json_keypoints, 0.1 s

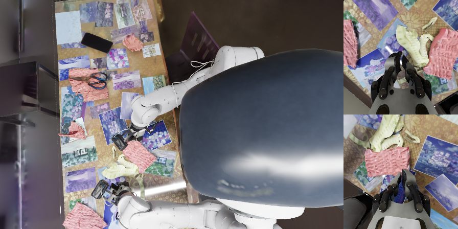R 393 -57 83, 35 44 -83, 64 -75 -13, 0. L 458 152 87, 49 -27 -83, -51 -86 -2, 0. Camera 204 12 1002, 0 -20 -98, -100 2 0
{"right": {"points": [351.5, -109.4, 182.4, 386.7, -49.6, 84.0, 399.6, -64.7, 81.5]}, "left": {"points": [399.9, 184.7, 186.1, 453.1, 143.4, 86.4, 463.4, 160.6, 86.7]}}

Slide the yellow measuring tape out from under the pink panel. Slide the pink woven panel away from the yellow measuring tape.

{"right": {"points": [345.0, -64.9, 166.2, 373.9, -11.3, 62.3, 388.9, -24.5, 61.6]}, "left": {"points": [408.9, 146.7, 159.4, 452.3, 104.6, 55.3, 463.7, 121.0, 55.3]}}
